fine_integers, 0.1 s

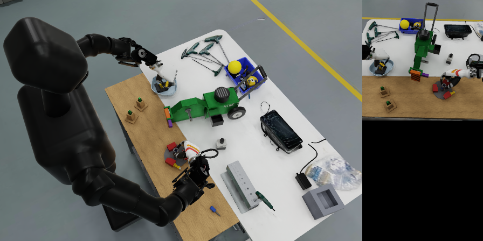R 333 -84 56, -58 65 -49, 79 60 -14, 24, tips -40 128 184, -44 174 203, -47 126 145, -65 132 133, -87 137 128. L 481 290 36, -14 -4 -99, 77 -63 -9, 28, tips 36 107 196, 39 170 208, 41 119 149, 61 124 139, 84 127 136. Camera 92 -569 1270, 24 44 -86, 87 -49 0
33263,-8443,5603,-10162,-18465,-4132,2373,-4045,12780,18443,-4382,17411,20259,-4651,12567,14494,-6497,13155,13281,-8736,13685,12843,48129,29011,3642,-28069,-13300,2217,2798,3604,10678,19640,3859,16996,20817,4121,11898,14914,6134,12389,13926,8417,12665,13618

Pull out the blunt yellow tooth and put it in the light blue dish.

33230,-8301,5701,-10658,-18217,-4540,0,-4043,12769,18447,-4382,17415,20259,-4653,12566,14497,-6497,13155,13281,-8736,13685,12843,48163,28921,4493,-28079,-13289,2200,3444,3610,10755,19636,3859,16995,20817,4119,11899,14909,6131,12390,13919,8418,12665,13620
